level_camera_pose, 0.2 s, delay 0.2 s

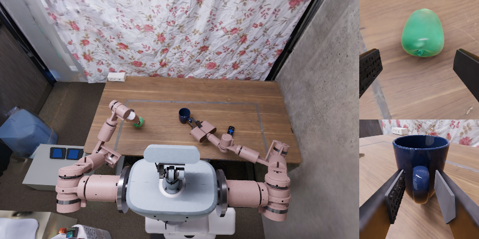R 90 1170 745, -60 25 76, 78 -1 62, 34. L -306 1153 728, 11 95 29, 94 0 -34, 81. Camera 1248, 1 84 54, 100 -1 0
R522793436440525576578499562034 L423788432511595529594500466081

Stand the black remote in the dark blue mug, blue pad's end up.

R523790435440525576578499562047 L423789432511595529594500466082
